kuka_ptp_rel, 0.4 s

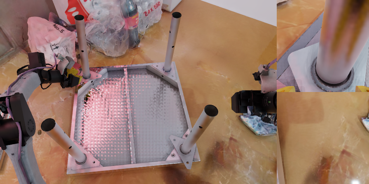R joints -14 78 99 -84 -6 -11, 277 -359 304, 45 0 -89, -1 -100 -1, 94. L joints 11 133 104 -29 54 45, 550 282 103, 46 -73 -50, -80 -58 11, 46. Camera -17 -5 831, 54 0 -84, 0 -100 0

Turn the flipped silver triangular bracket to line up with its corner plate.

R: GRIP(94.4)
L: PTP_REL {A1 0.02, A2 -0.07, A3 -0.24, A4 0.12, A5 -0.01, A6 0.03}
L: GRIP(47.6)
